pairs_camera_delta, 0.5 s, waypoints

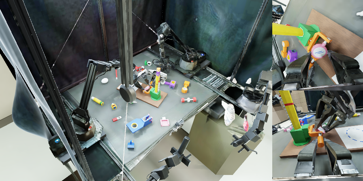R 110 -55 1423, -50 60 -62, -86 -26 44, 14. L 70 -25 1382, 60 76 24, -79 52 34, 41. Camera 1017, 0 -71 -71

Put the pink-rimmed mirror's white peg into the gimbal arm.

R: position x=-1 y=-2 z=+0 rotation rx=-0.5 ry=+0.1 rz=+0.8 grip=-14 | L: position x=+0 y=+0 z=+0 grip=-41
